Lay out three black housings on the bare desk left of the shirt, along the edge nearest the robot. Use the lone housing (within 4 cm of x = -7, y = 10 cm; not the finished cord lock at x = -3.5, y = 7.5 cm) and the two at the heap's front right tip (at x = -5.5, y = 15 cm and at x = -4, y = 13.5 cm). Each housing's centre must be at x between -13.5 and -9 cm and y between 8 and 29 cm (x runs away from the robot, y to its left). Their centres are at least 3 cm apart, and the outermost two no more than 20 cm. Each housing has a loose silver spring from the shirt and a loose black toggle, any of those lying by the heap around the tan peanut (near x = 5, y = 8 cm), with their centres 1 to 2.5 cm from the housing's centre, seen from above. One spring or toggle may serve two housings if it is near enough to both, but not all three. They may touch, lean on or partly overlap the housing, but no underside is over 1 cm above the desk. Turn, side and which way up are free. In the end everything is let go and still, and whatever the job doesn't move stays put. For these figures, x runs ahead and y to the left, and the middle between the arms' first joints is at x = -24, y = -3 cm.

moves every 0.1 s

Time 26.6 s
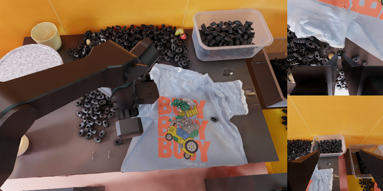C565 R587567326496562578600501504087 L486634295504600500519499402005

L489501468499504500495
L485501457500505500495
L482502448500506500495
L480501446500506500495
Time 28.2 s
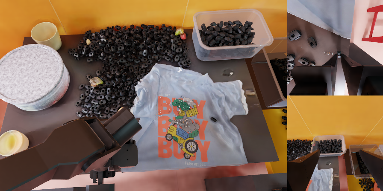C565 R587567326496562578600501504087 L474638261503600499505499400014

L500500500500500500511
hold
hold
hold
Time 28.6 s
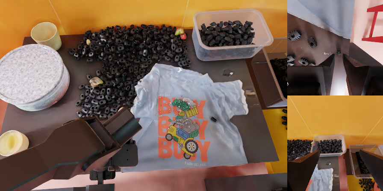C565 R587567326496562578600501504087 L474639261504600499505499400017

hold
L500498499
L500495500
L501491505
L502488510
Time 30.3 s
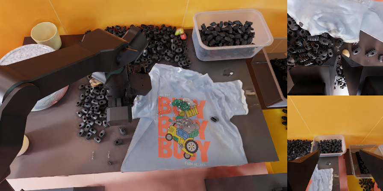C565 R587567326496562578600501504087 L482635304504600500508499400008

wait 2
L501501500
L503503501
L504505501
L504507501
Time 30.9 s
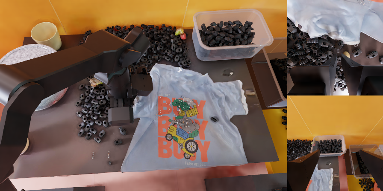C565 R587567326496562578600501504087 L483636304504600500507499400008

L502508500
L501508500
L500506500
L500504500
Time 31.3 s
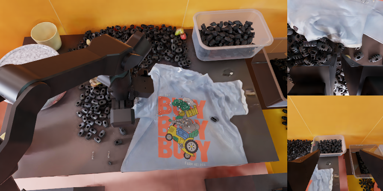C565 R587567326496562578600501504087 L484639304504600500507499400008

L500503500
L500502500
L500501500500499500492
L500501500500499500492
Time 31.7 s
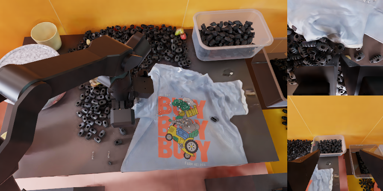C565 R587567326496562578600501504087 L484639304504600500508500400002

hold
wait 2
L499500499
L498500499
L497499500
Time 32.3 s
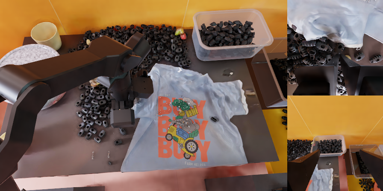C565 R587567326496562578600501504087 L483639304504600500508500400002

L497499500
L498495500
L499491500
L500488500
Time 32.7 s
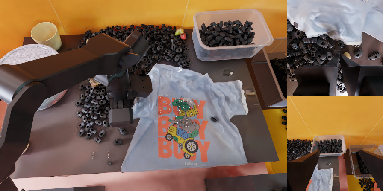C565 R587567326496562578600501504087 L483637304503600499508499400002

L500488500
L500490500
L500492500
L500496500
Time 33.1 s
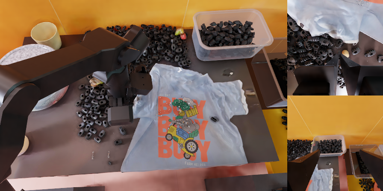C565 R587567326496562578600501504087 L483634304503600500508499400002

L500498500
hold
hold
L498499495500494500499
L496500488500488500499
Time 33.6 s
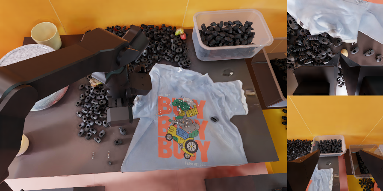C565 R587567326496562578600501504087 L482634302503600500513499401002

L490501475499475499499
L486501466499466499499
L482501456499457499499
L480501451500452499499
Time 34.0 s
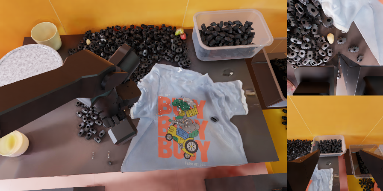C565 R587567326496562578600501504087 L476634288503600501559499419002

L479502448499450499499
L479502448499449499499
L480501452499453499499
L482501455499456500499
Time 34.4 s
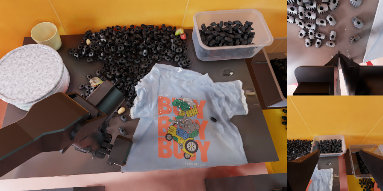C565 R587567326496562578600501504087 L467634268501600503597500475002

L486502465499466500499
L489503473500475500499
L494505487500487499499
L498508495500495499499
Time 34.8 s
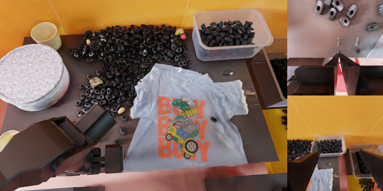C565 R587567326496562578600501504087 L463635260500600503600500505002

L500509499
L501509500
L500508500
L500507499
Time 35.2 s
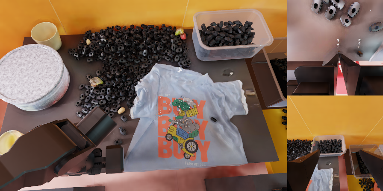C565 R587567326496562578600501504087 L463638260500600504600499505002

L500504500
hold
L500501500500500500514
L500501500500500500509
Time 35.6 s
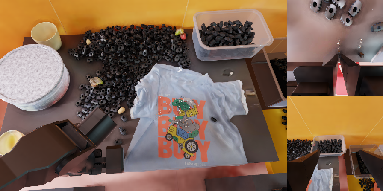C565 R587567326496562578600501504087 L463639260500600504600499505009

L500500500500500500507
L500500500500500500494
L500500500500500500505
hold
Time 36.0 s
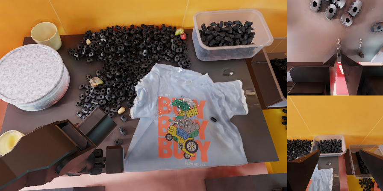C565 R587567326496562578600501504087 L463639260500600504600500505008

hold
hold
L500497500
L500494500
L502490502500504500500
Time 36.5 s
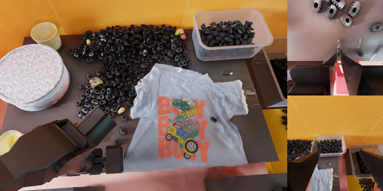C565 R587567326496562578600501504087 L463638260500600503600500505008

L504487503500508500500
L509488509501521500517
L513491513501531500517
L517495517501541501506
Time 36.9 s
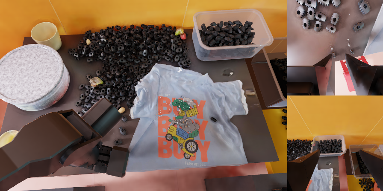C565 R587567326496562578600501504087 L467634263501600503596500473026

L519498519500546501500
L519501521501548501500
L520501521501548500500
L517501518501541500500
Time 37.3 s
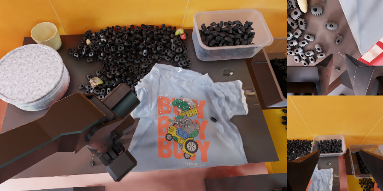C565 R587567326496562578600501504087 L475634271503600502560499420024

L515501515501535500500
L509502509500521501500
L505501505500511501500
L501500502500503500500
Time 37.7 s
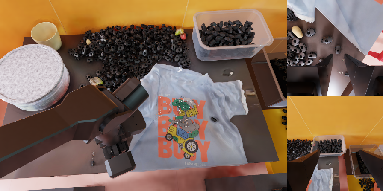C565 R587567326496562578600501504087 L479635274503600500536499407024

hold
hold
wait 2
L502502501
L504503501
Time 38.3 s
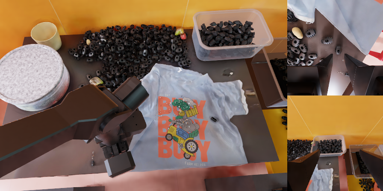C565 R587567326496562578600501504087 L479635274503600501535499406024

L504506502
L504509502
L503509501
L501510500
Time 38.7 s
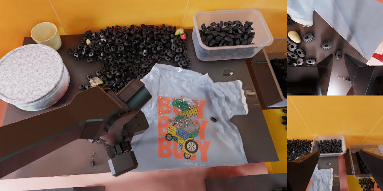C565 R587567326496562578600501504087 L480638275503600501535499406024

L500508500
L500506500
L500502500500500500485
L500501499500500500485
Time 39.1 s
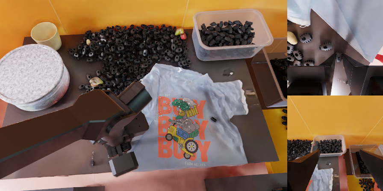C565 R587567326496562578600501504087 L480640275503600501535499406014

L500500500500500500494
hold
hold
hold
L500497500500500500505
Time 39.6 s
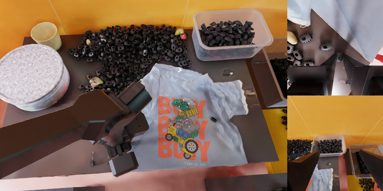C565 R587567326496562578600501504087 L480640275503600501535499407013

L500493500
L500489500
L500486500
L500487500
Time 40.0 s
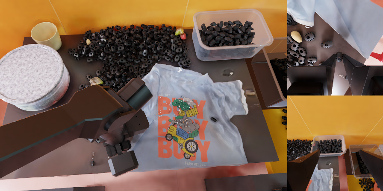C565 R587567326496562578600501504087 L480636275503600501535499407013

L500490499
L500495500
hold
hold
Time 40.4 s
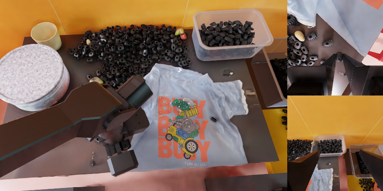C565 R587567326496562578600501504087 L480634275503600501535499407013

hold
L494500494500505500500
L490500487500510500500
L483501479500516501500
L479501474500520501500
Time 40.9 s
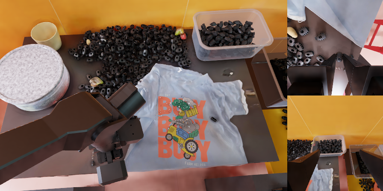C565 R587567326496562578600501504087 L476634269503600500521499402013

L481504477500518500500
L485506482500513500500
L492508491500506500500
L497509497
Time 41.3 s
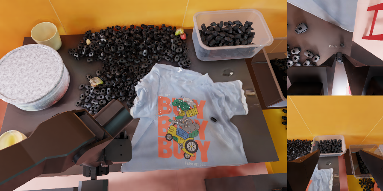C565 R587567326496562578600501504087 L470636263503600499505499400013

L500509500
L500510500
L500509500
L500507500
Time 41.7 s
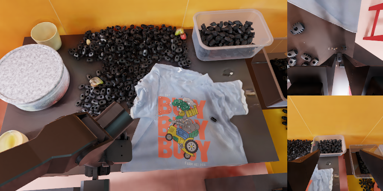C565 R587567326496562578600501504087 L471639263504600500505499400013

L500504500500500500514
L500502500500500500513
L499501500500500501508
hold
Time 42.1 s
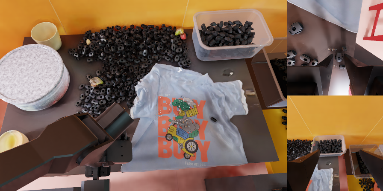C565 R587567326496562578600501504087 L470640263503600500505499400023

hold
hold
hold
L501496500
L500493500
